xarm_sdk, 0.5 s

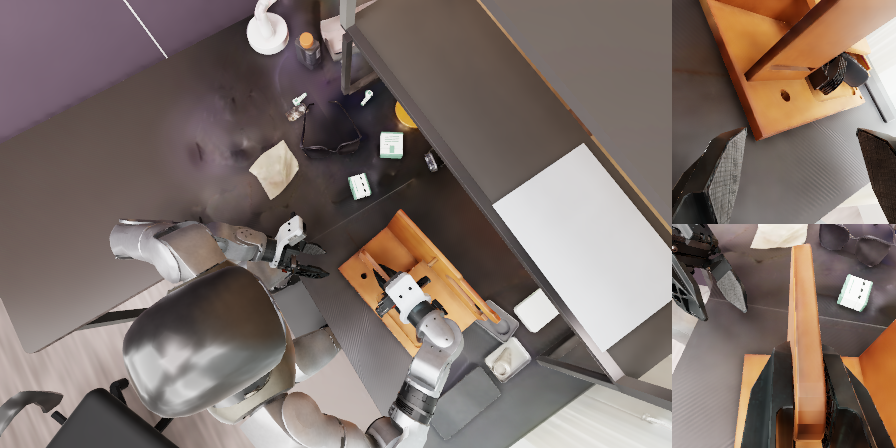R 244 -28 150, -13 86 -49, 98 18 4, 9. L 161 48 77, 70 -62 -36, -28 -70 65, 61. Camera 157 -12 875, 8 14 -99, 86 -50 0
right.set_servo_cartesian([243.9, -27.6, 149.6, 175.0, -60.3, 104.7])
right.set_gripper_position(94)
left.set_servo_cartesian([160.6, 47.7, 77.3, 119.2, -41.5, 28.0])
left.set_gripper_position(634)

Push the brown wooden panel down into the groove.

right.set_servo_cartesian([242.9, -28.3, 147.0, 175.7, -59.9, 104.1])
right.set_gripper_position(521)
left.set_servo_cartesian([160.5, 47.8, 77.2, 119.2, -41.5, 28.1])
left.set_gripper_position(645)
